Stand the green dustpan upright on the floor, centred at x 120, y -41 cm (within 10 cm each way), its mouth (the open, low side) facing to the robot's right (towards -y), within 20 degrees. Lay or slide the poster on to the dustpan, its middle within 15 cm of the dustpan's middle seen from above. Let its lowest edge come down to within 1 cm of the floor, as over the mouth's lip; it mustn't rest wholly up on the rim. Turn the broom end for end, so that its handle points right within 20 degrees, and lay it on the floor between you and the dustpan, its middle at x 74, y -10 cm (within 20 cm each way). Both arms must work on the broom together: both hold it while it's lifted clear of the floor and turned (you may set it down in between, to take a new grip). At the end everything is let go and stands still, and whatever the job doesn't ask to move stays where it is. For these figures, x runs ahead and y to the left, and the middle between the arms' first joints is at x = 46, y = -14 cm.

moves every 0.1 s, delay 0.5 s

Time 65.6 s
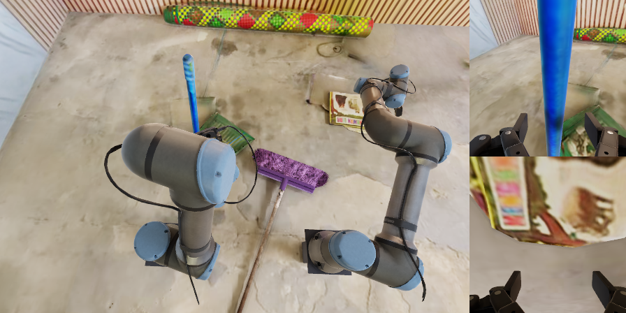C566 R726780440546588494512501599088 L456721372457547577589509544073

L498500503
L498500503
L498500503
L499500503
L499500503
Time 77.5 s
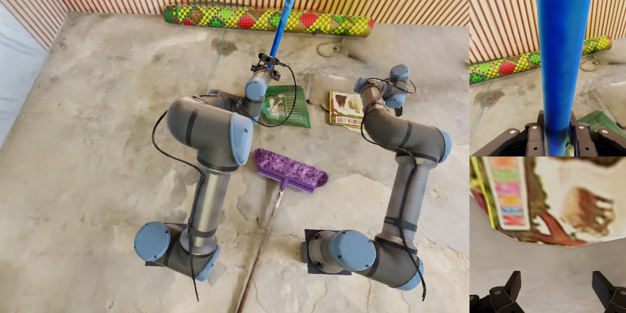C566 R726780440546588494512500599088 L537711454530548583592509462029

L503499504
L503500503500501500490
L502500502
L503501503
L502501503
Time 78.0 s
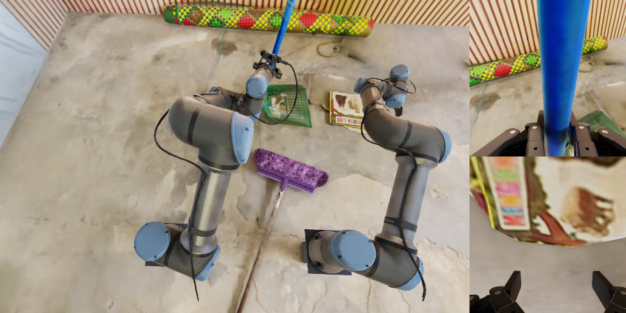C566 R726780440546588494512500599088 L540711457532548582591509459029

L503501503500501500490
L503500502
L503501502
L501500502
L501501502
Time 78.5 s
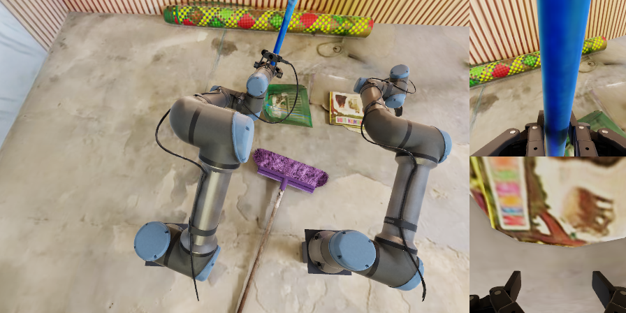C566 R726780440546588494512500599088 L541711458533548581590509458029

L502500502500501500490
L502501502
L502500502
L501500503
L502500503
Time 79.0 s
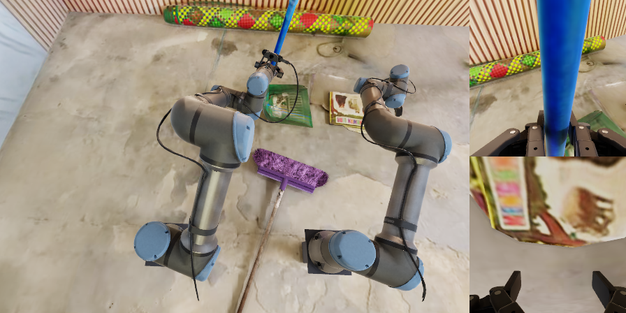C566 R726780440546588494512500599088 L542712459534548581590509457029

L502500502
L502501501500501500490
hold
hold
L499498501
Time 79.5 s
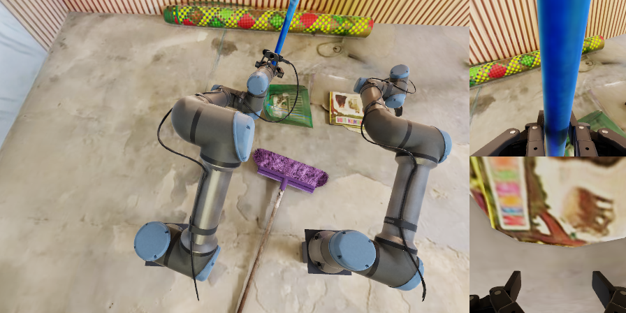C566 R726780440546588494512500599088 L543713460534548581589509456029

L500498501
hold
hold
hold
hold
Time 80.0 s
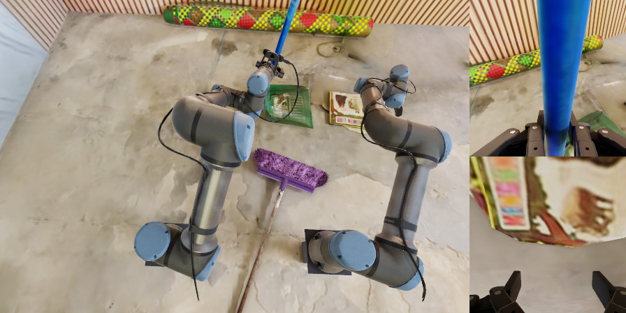C566 R726780440546588494512500599088 L544713460535548580589509455029

L500503500
L500506500
L500508500
L500508500
L500507500
L500507500
L500506500
L500506500
L500505500
L500505500
L500503500
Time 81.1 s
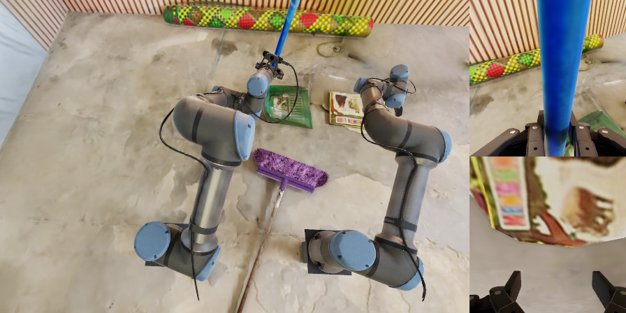C566 R726780440546588494512500599088 L544716460535548580589509456029

L500503500
L500502500
L500503500
L500503500
L500504500
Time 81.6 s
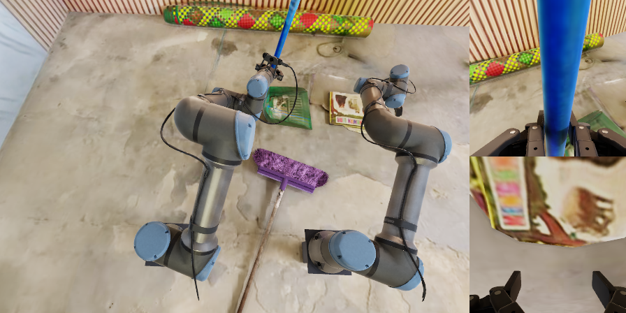C566 R726780440546588494512500599088 L544718460535548580589509456029

L500504500
L500504499
L500504499
L500504499
L500504500
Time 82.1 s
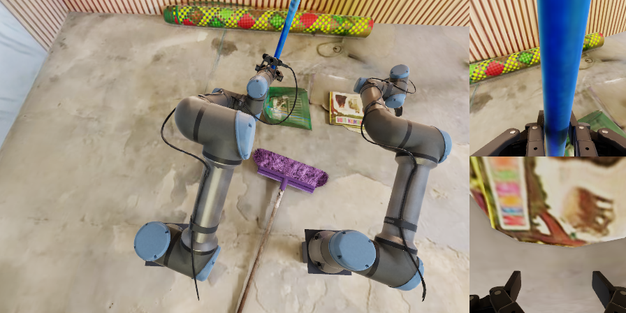C566 R726780440546588494512500599088 L544719460535548580589509456029

L500504500
L500504500
L500504499
L500504499
L500504499
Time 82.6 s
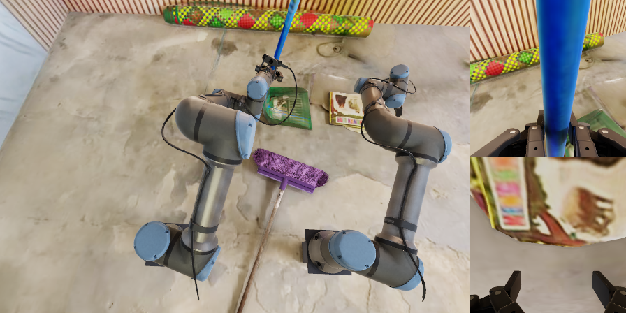C566 R726780440546588494512500599088 L544720460535548580589509456029

L500504499
L500504499
L500504499
L500504499
L500504499
L500504499
L500504499
L500504499
L500504499
L500504499
L500504499
R504505500 L500504499
R508509499500500501500 L500503499
R512514498 L500503499
R512515496500500502500 L500503499
R512515497 L500503499
R512515497500500502500 L500502499
R509512498 L500502499
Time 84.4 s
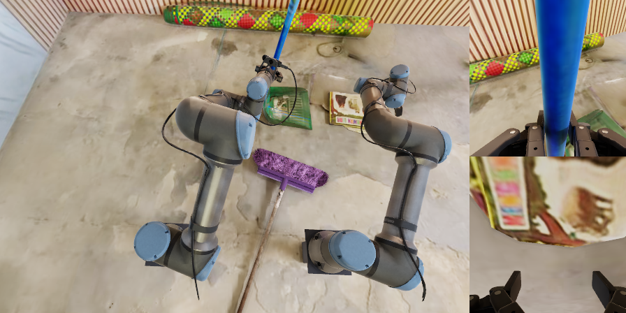C566 R726780440546588494512500599088 L544720460535547581589509456029

R508513497 L500502499
R508514498500500501500 L500502499
R510517497500500502500 L500502499
R510516497 L500502499
R510516497500500502500 L500502499
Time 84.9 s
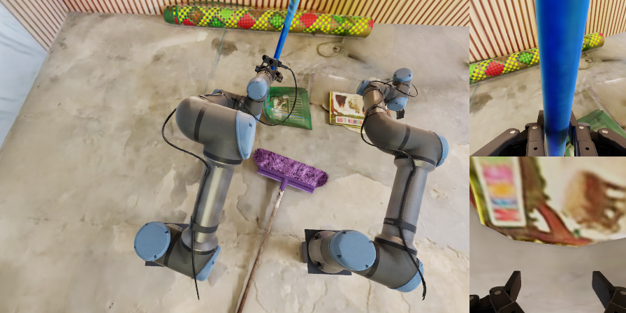C566 R731786439545589494512500599088 L544720460535547581589509456029

R507512498 L500502499
R503514498 L500502499
R499516498 L500502499
R498517499 L500502499
R496514500 L500502499
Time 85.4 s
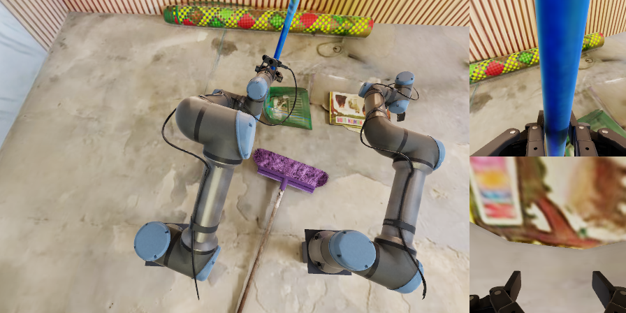C566 R735791439543590495512500599088 L544720460535547581589509456029

R493512500 L500502499
R491509501 L500502499
R491507501 L500502499
R491502503 L500502499
R492500503 L500502499
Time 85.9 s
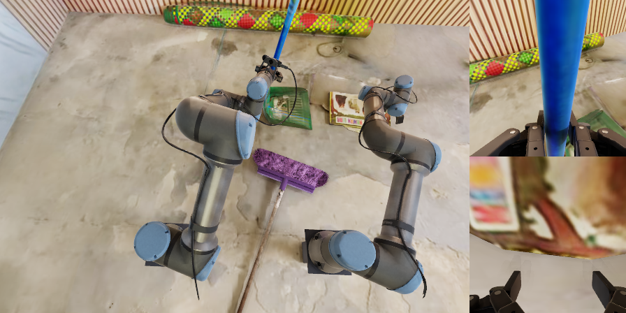C566 R736796438542591495512500599088 L544720460535548581589509456029

R491499504500499500500 L500502499
R491498505 L500502499
R488499506500498501500 L500502499
R487499507500497501500 L500502499
R490500506 L500502499
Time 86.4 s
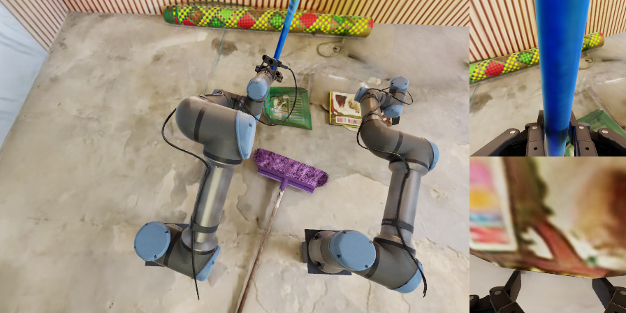C566 R732800439542591495512500599088 L544720460535548581589509456029

R491499506 L500502499
R491499506501499500500 L500502499
R489501506500498501500 L500502499
R491500506 L500502499
R492500505 L500502499
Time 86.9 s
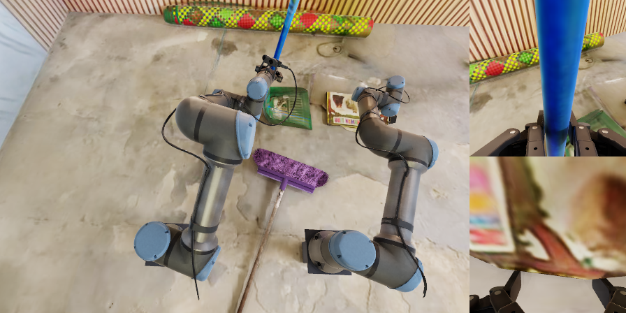C566 R728799441541591496509501600088 L544720460535548581589509456029

R492502503500499500500 L500502499
R492503503 L500502499
R492503503500498501500 L500502499
R492503503 L500502499
R494502502 L500502499
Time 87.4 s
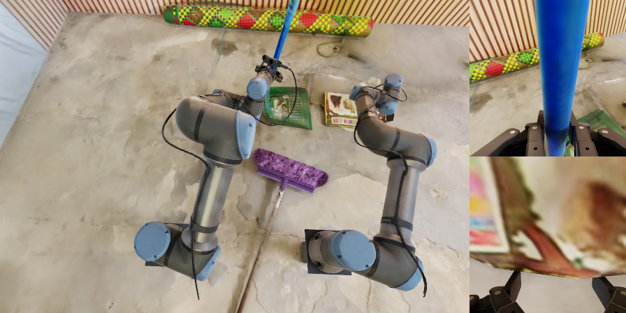C566 R724798444541591497507500600088 L544720460535548581589509456029

R493502502 L500502499
R494502502 L500502499
R495502501500499500500 L500502499
R495502501 L500502499
R494502502 L500502499
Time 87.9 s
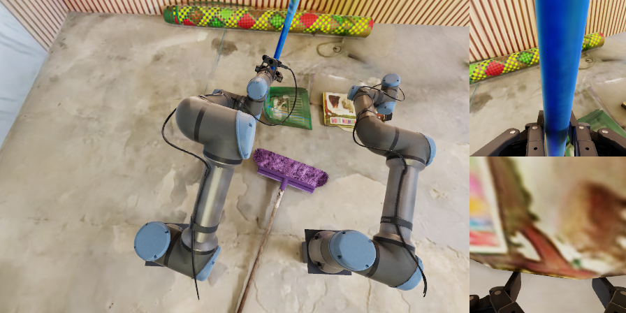C566 R722799445541591498505500600088 L544720460535548581589509456029

R495502502 L500502499
R495501502 L500502499
R497501501500499501500 L500502499
R496502501 L500502499
R496501501 L500502499
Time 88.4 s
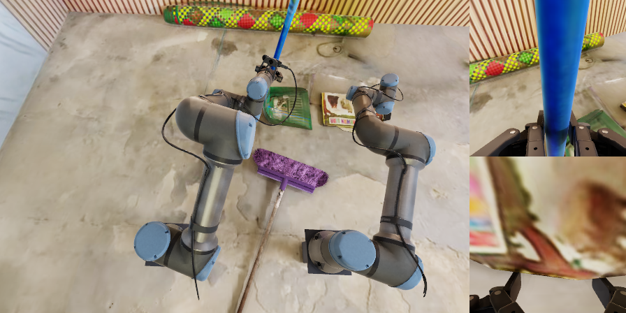C566 R720799446541591498504500600088 L544720460535548581589509456029

R496501501 L500502499
R496501501 L500502499
R496501502 L500502499
R496501502 L500502499
R496501502500499500500 L500502499
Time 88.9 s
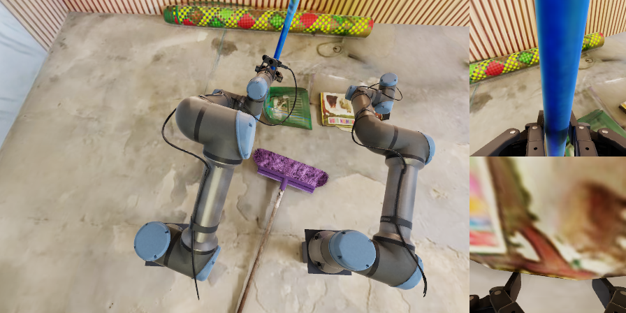C566 R719799447540591499503500600088 L544720460535548581589509456029

R497501501 L500502499
R498501500 L500502499
R498501500 L500502499
L500502499
L500502499
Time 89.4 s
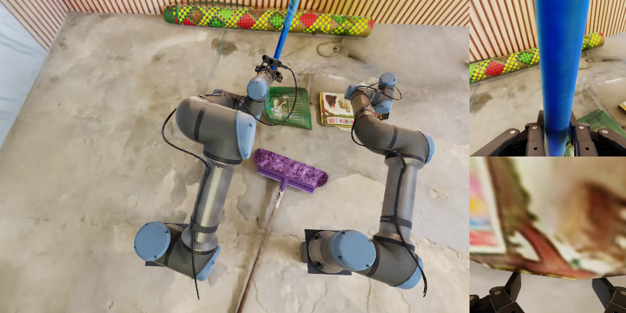C566 R718799447540592499503500600088 L544720460535548581589509456029

L500502499
L500502499
L500502499
L500502499
L500502499
L500502499
L500502499
L500502499
L500502499
R501501494500501501500 L500502499
R502501488500503501500 L500502499
R504501483499505501500 L500502499
R507499485500505501500 L500502499
R505498485500505501500 L500502499
R502497484501505501500 L500502499
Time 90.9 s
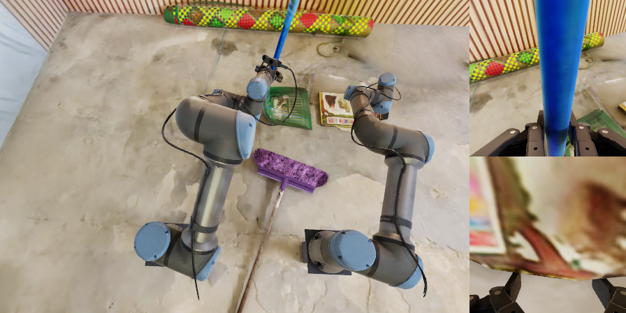C566 R717799447540591499503500600088 L544720460535548581589509456029

R500498483500505501500 L500502499
R500498485500505501500 L500502499
R499498494500502501500 L500502499
R496497502 L500502499
R493498509501498500500 L500502499
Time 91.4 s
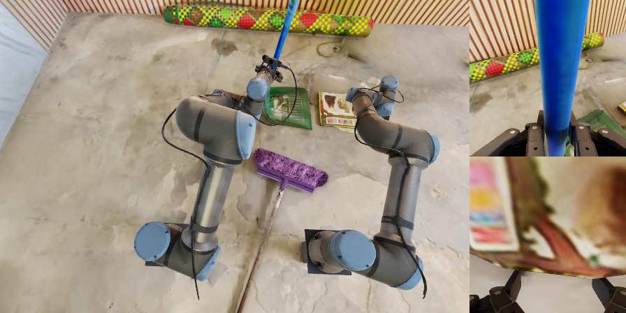C566 R718800441538592496509500600088 L544720460535548581589509456029

R490498512501497500500 L500502499
R492500509 L500502499
R492501508499498500500 L500502499
R491502508499498499500 L500502499
R493502507 L500502499
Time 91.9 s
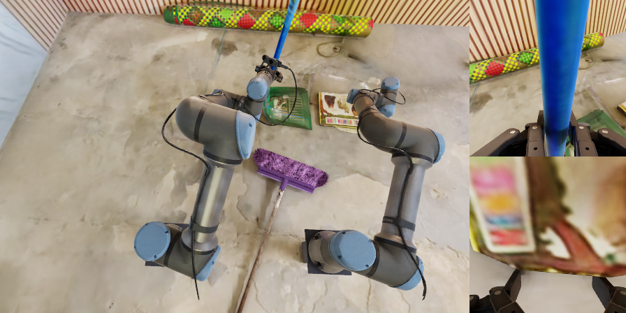C566 R716800438537593495513501599088 L544720460535548581589509456029

R493502506500498500500 L500502499
R493502507500498500500 L500502499
R490501509500497500500 L500502499
R490501509 L500502499
R491501508500497500500 L500502499
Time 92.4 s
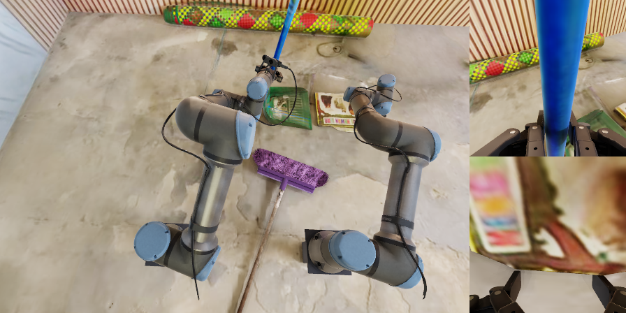C566 R712799442537593496509500600088 L544720460535548581589509456029

R491502508 L500502499
R491502507 L500502499
R490502505500499500500 L500502499
R488502503 L500502499
R485502503 L500502499
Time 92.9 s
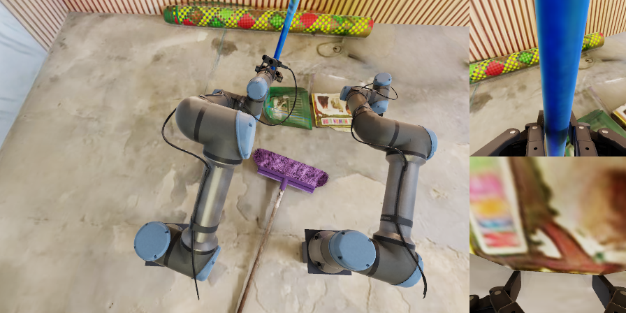C566 R708799446537593498505500600088 L544720460535548581589509456029

R484501502 L500502499
R488499501 L500502499
R487499501 L500502499
R488498502 L500502499
R487498503 L500502499
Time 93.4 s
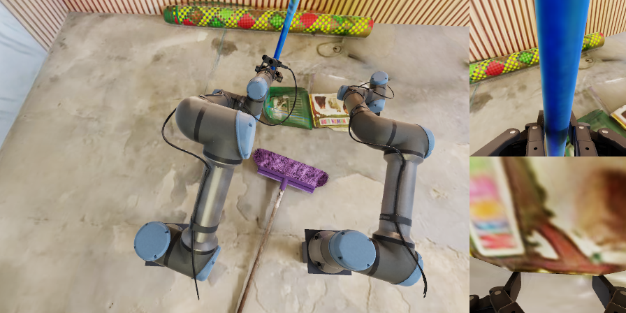C566 R704799449537593499503500600088 L544720460535548581589509456029

R486498504500499500500 L500502499
R485498504 L500502499
R485498504500498501500 L500502499
R490498504 L500502499
R490498504 L500502499
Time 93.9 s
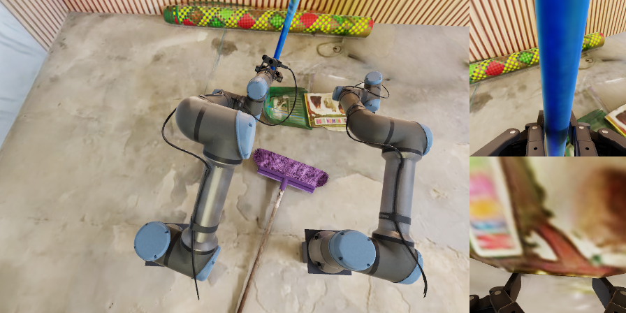C566 R698800449537593499503500600088 L544720460535548581589509456029

R489498504 L500502499
R488498504 L500502499
R488498504500499500500 L500502499
R487498504 L500502499
R488498504500498501500 L500502499
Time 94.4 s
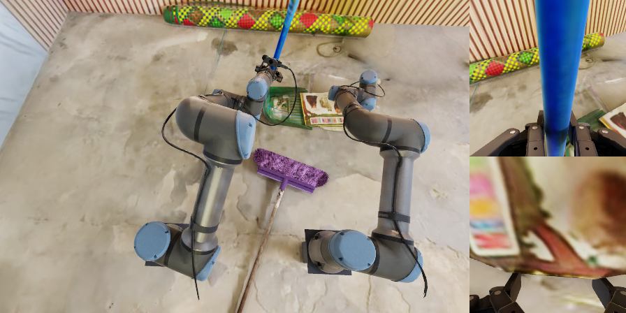C566 R691800451536593499501500600088 L544720460535548581589509456029

R488498504 L500502499
R487498504 L500502499
R487498504500499500500 L500502499
R487499504 L500502499
R487499504500498501500 L500502499
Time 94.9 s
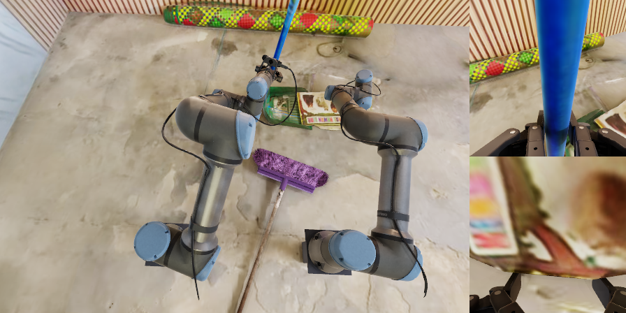C566 R686800453536593500500501600088 L544720460535548581589509456029

R488499504 L500502499
R488498505 L500502499
R487498505501499500500 L500502499
R487498505 L500502499
R493498503 L495503498500500498490
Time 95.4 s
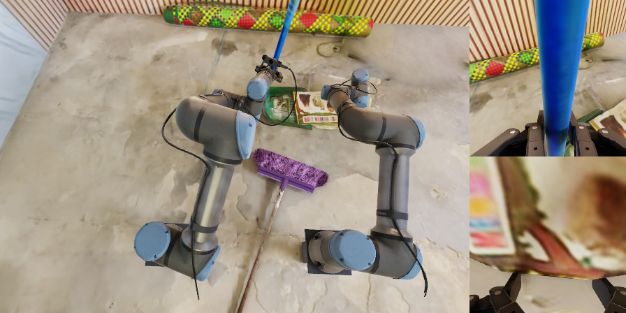C566 R680800454535594500498501600088 L544720460535548581589509456029

R499498501 L490503498500500496490
R500498501 L486503499500500495490
R501498501 L486503500499500495490
R501498501 L487503501499500496490
R501498501 L487503501498500496490
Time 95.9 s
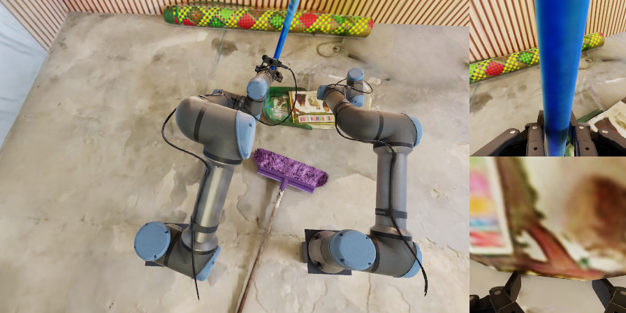C566 R674800456534594501496500600088 L543720460535547581589509456029

R501498500 L491503501
R501498500 L491504501498500497490
R501498501 L492504502
R501498501 L491504502498500497490
R501498501 L493504502
